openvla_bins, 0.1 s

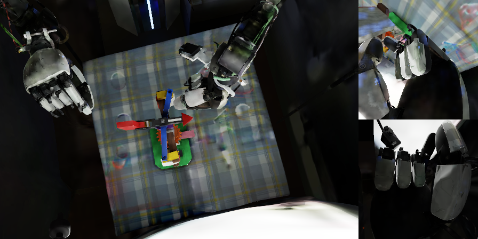R -193 -25 836, 89 39 24, -4 -46 89, 4, tips 40 88 68, 40 58 73, 22 77 8, 37 76 -6, 51 75 -20. L -1 -34 996, -64 74 21, 31 0 95, 4, tips 44 -83 64, 42 -51 66, 27 -70 9, 41 -69 -5, 55 -66 -17. Camera 1104, 0 -20 -98

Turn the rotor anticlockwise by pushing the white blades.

128 128 128 128 128 128 5 128 128 128 128 128 128 128 128 128 128 128 128 128 128 128 126 127 128 128 128 128 6 128 128 128 128 128 128 128 128 128 128 128 128 128 128 128
